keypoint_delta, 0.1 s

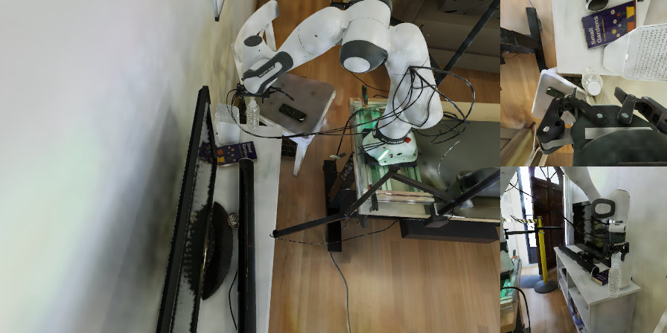R 13 1109 902, 1 100 0, -100 1 5, 87. Camera 1309, 0 89 45, 100 0 0

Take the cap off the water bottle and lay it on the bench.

R500502502505501498496501503
